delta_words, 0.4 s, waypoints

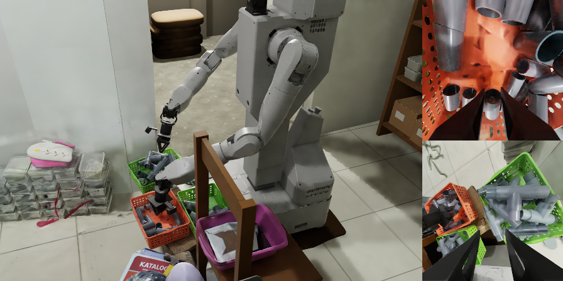R -262 1187 1651, -25 92 -30, -1 31 95, 47. L -258 1362 1366, -16 99 1, -72 -11 -68, 29. Base. Camera 1411, 0 56 83, 100 0 0

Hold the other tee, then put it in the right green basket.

R right 118 down 38 near 98 tipaway 4 cw 4 tipright 4 close 1 L right 37 up 110 near 2 tipnear 4 cw 6 tipleft 6 close 29 B500500500
